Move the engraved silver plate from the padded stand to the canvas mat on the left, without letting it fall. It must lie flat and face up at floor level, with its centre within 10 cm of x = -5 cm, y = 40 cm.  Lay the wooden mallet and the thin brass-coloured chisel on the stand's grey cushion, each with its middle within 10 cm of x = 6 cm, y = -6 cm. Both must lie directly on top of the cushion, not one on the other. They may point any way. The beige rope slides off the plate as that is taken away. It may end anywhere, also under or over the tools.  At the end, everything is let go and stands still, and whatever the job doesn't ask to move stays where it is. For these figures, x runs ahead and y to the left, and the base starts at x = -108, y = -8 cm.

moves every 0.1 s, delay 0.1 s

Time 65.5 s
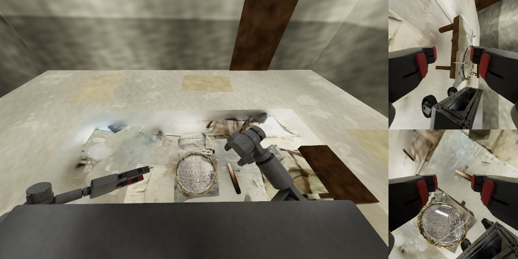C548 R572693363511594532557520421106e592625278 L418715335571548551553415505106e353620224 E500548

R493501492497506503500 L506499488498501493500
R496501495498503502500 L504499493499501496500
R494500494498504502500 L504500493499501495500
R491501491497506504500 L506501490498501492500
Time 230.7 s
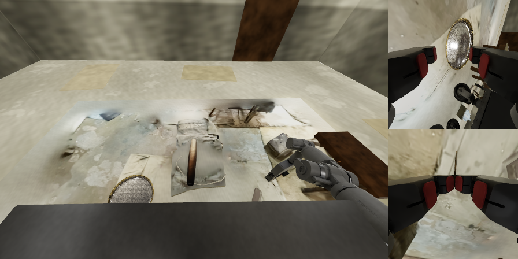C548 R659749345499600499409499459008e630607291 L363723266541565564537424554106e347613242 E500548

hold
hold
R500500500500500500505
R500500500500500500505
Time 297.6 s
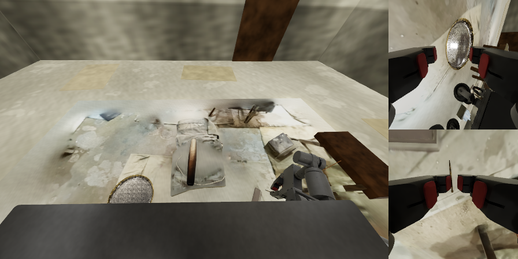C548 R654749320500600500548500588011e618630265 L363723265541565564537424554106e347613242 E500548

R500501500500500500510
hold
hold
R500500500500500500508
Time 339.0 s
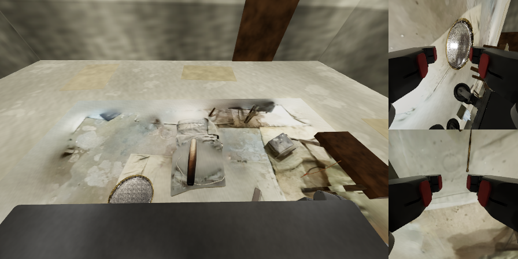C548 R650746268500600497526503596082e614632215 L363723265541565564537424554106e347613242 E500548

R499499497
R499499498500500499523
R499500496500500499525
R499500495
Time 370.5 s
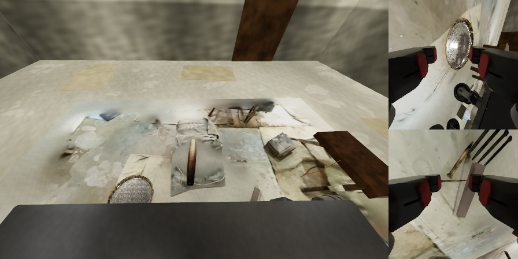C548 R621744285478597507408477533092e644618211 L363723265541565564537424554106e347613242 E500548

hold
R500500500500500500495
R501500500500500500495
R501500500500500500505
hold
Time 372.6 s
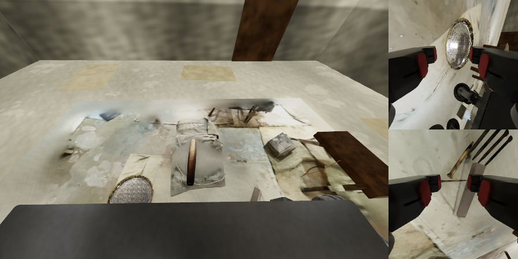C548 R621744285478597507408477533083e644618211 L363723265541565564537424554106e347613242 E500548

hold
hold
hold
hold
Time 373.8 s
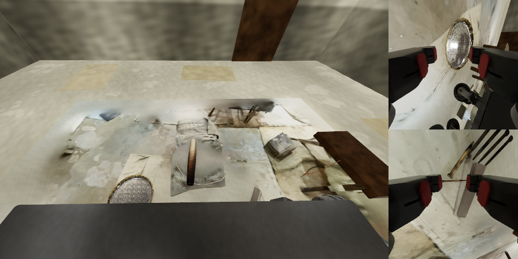C548 R622745285478597507408477533087e644618211 L363723265541565564537424554106e347613242 E500548

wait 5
R499499500
hold
R500500500500500500495
R500499500500500500495
hold
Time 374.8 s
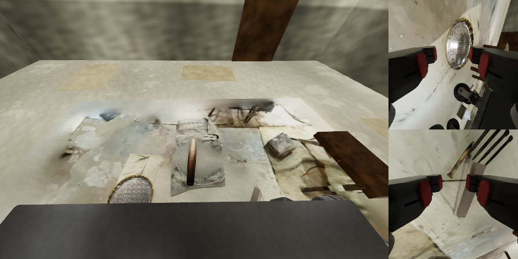C548 R622744285478597507408477533078e644618211 L363723265541565564537424554106e347613242 E500548

hold
hold
hold
hold
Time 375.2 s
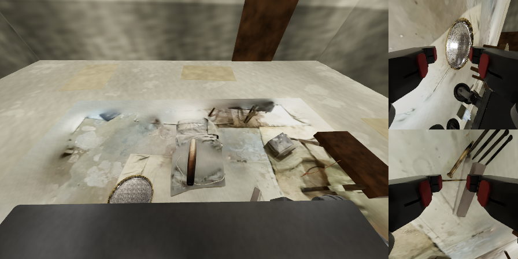C548 R621744285478597508408477533078e644618211 L363723265541565564537424554106e347613242 E500548

hold
hold
hold
hold
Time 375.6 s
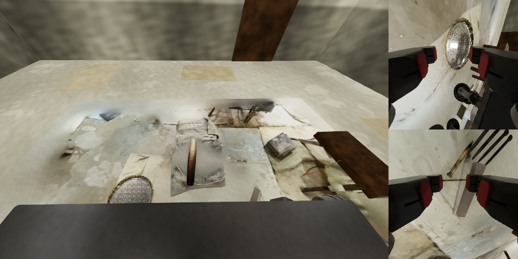C548 R621744286478597508408477533076e644618211 L363723265541565564537424554106e347613242 E500548

R500501500500500500507
hold
hold
R500500500500500500505
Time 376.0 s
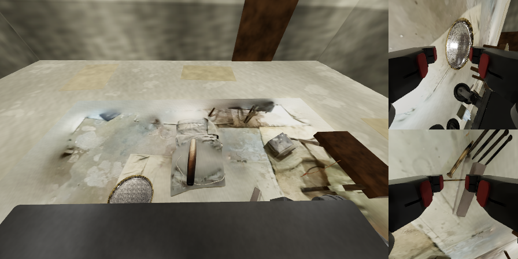C548 R621744286478597508408477533079e644618211 L363723265541565564537424554106e347613242 E500548

hold
hold
hold
hold
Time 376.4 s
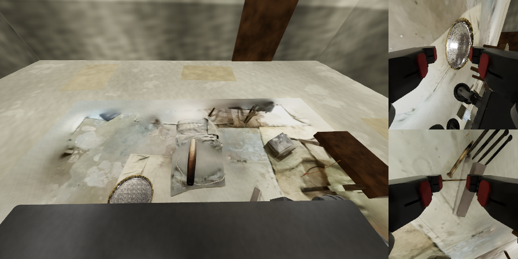C548 R621744286478597508408477533084e644618211 L363723265541565564537424554106e347613242 E500548

hold
hold
R500500501500500500505
hold
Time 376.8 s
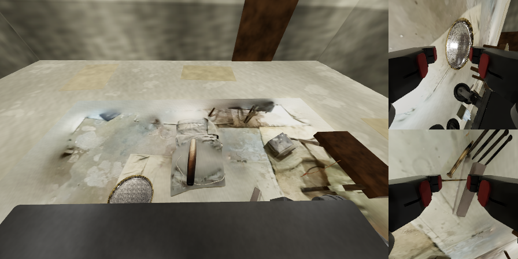C548 R621744286478597508408477533083e644618211 L363723265541565564537424554106e347613242 E500548

hold
hold
R500500500500500500505
hold
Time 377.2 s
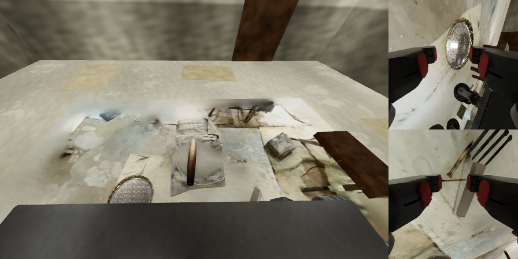C548 R621744286478597508408477533080e644618211 L363723265541565564537424554106e347613242 E500548

hold
R500500500500500500505
hold
hold
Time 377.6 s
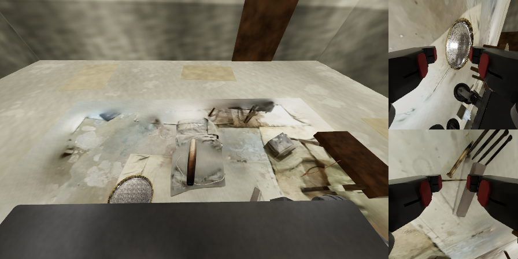C548 R621744285478597508408477533077e644618211 L363723265541565564537424554106e347613242 E500548

hold
R500501500500500500505
hold
hold
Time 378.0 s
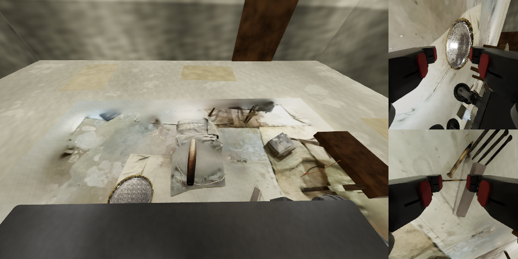C548 R621744285478597508408477533075e644618211 L363723265541565564537424554106e347613242 E500548

R500500500500500500505
hold
hold
hold
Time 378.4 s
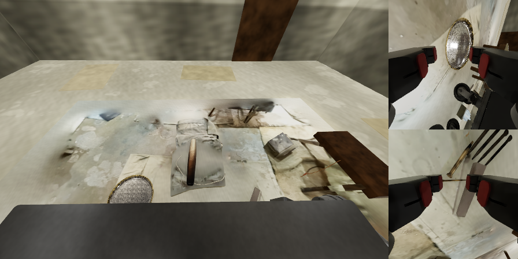C548 R621744285478597508408477533075e644618211 L363723265541565564537424554106e347613242 E500548

R500500500500500500506
hold
hold
hold
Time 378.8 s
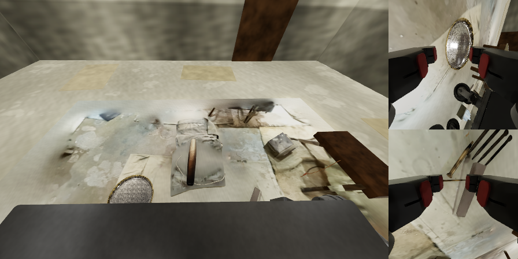C548 R621744285478597508408477533079e644618211 L363723265541565564537424554106e347613242 E500548

hold
hold
hold
hold
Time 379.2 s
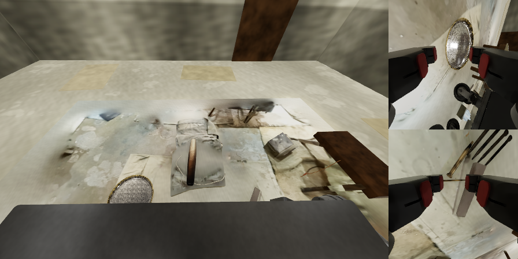C548 R621744285478597508408477533084e644618211 L363723265541565564537424554106e347613242 E500548

hold
hold
hold
R500500500500500500505
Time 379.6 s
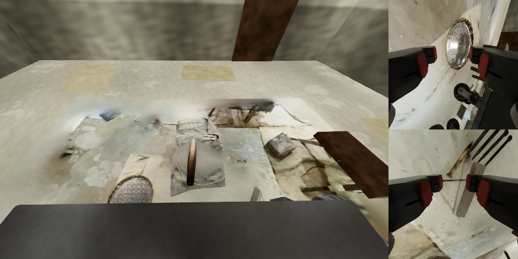C548 R621744285478597508408477533084e644618211 L363723265541565564537424554106e347613242 E500548

hold
hold
R500501500500500500505
hold
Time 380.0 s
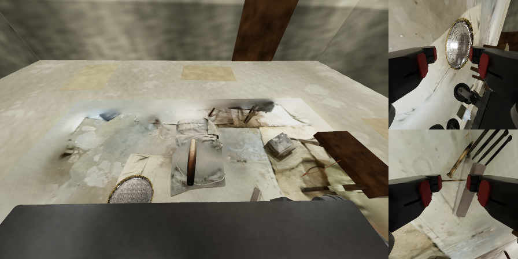C548 R621744285478597508408477533082e644618211 L363723265541565564537424554106e347613242 E500548

hold
hold
hold
hold
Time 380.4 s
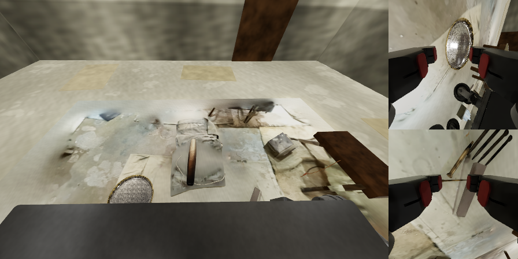C548 R621744285478597508408477533077e644618211 L363723265541565564537424554106e347613242 E500548

hold
R500500500500500500505
hold
hold
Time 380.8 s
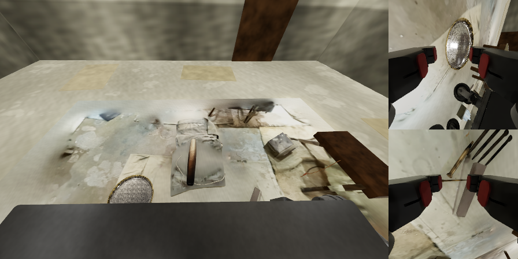C548 R621744285478597508408477533075e644618211 L363723265541565564537424554106e347613242 E500548

hold
hold
hold
hold
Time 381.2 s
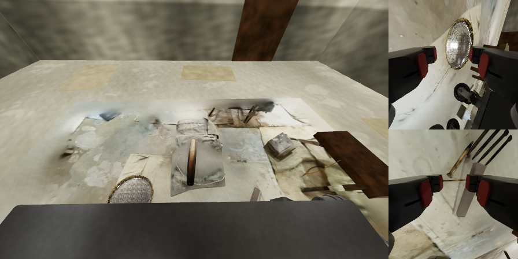C548 R621744285478597508408477533076e644618211 L363723265541565564537424554106e347613242 E500548

R500500500500500500505
hold
hold
hold
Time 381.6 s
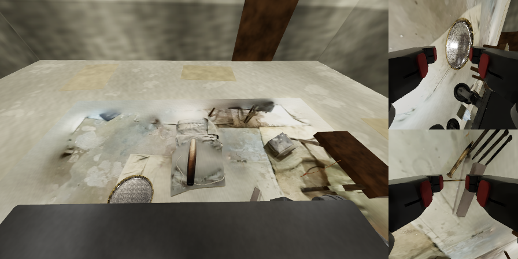C548 R621744285478597508408477533083e644618211 L363723265541565564537424554106e347613242 E500548

hold
hold
hold
hold
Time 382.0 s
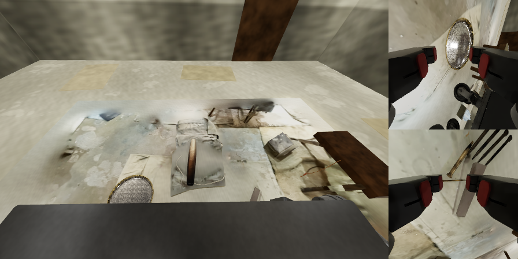C548 R621744285478597508408477533082e644618211 L363723265541565564537424554106e347613242 E500548

hold
hold
hold
hold
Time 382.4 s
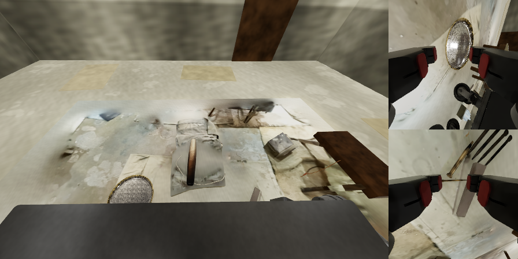C548 R621744285478597508408477533084e644618211 L363723265541565564537424554106e347613242 E500548

hold
hold
hold
hold
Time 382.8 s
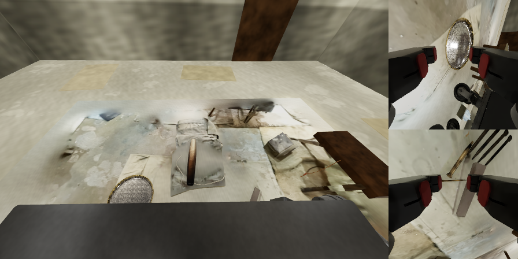C548 R621744285478597508408477533081e644618211 L363723265541565564537424554106e347613242 E500548

hold
R500500500500500500506
hold
hold
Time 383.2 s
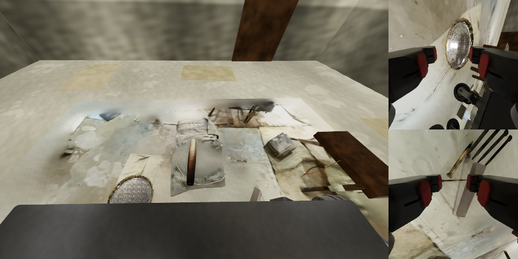C548 R621744285478597508408477533080e644618211 L363723265541565564537424554106e347613242 E500548

hold
hold
hold
R501498500500500500507
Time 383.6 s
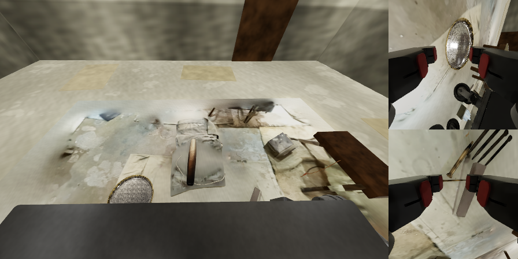C548 R621744285478597508408477533077e644618211 L363723265541565564537424554106e347613242 E500548

R502496499500500500511
R502494499500500500519
R501493499500500500522
R499495501499500497500
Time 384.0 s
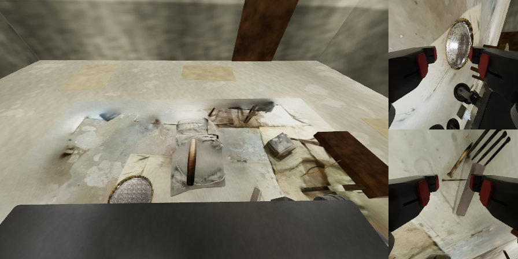C548 R622742285478597508408477532106e644618211 L363723265541565564537424554106e347613242 E500548

R497498502498500494500
R496499502497500493500
R496499502497500493500
R497499502498500494500
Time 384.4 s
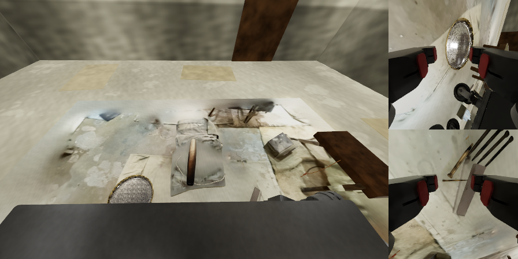C548 R621741285487599504407486533106e642620213 L363723265541565564537424554106e347613242 E500548

R498499502499500497500
hold
hold
hold
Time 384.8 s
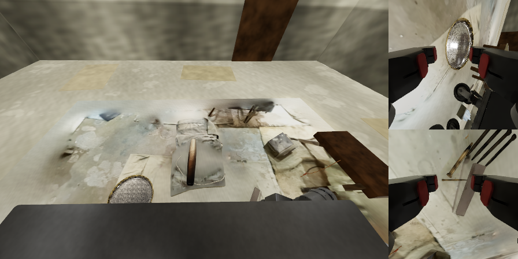C548 R620741286491600503406490533106e640621215 L363723265541565564537424554106e347613242 E500548

hold
R506500498
R511500496500500499500
R513500495499500498500
R513501495
R514500495499500498500
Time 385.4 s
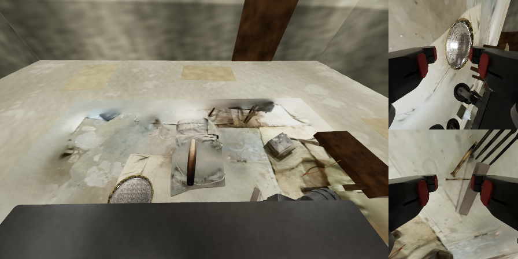C548 R625741285492600502406492534106e642621215 L363723265541565564537424554106e347613242 E500548

R508500496
R508500496
R512500495500500499500
R513500495
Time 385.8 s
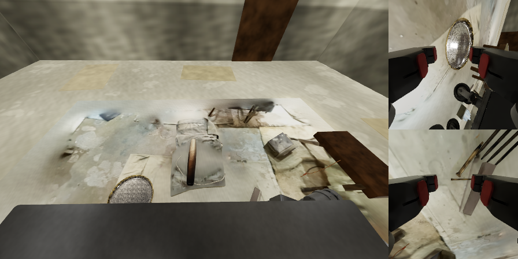C548 R629740283494600502406493534106e643620214 L363723265541565564537424554106e347613242 E500548

R512501495499499498500
R513501494e499500497
R507500497
R507500497500500499500
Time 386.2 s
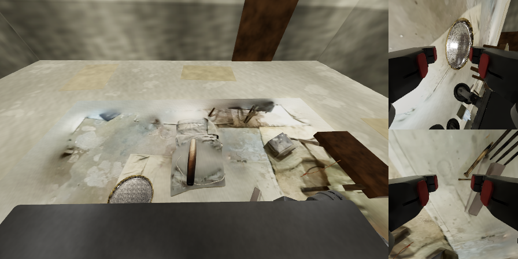C548 R634740281496600501406496534106e644618213 L363723265541565564537424554106e347613242 E500548

R511500495
R512500494499500499500
R511500495
R510501495500500498500
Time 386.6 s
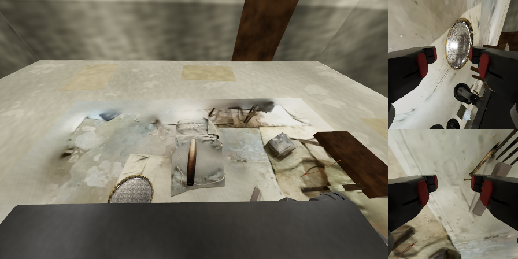C548 R639740279497600500406497534106e645617211 L363723265541565564537424554106e347613242 E500548

R509500496
R508501496499500499500
R506502497
R506502497499500498500
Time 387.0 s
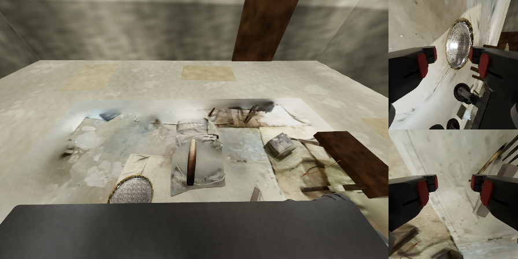C548 R642741277499600500406500534106e645617211 L363723265541565564537424554106e347613242 E500548

R505502498
R505502498
R505502498
R504502498500500499500
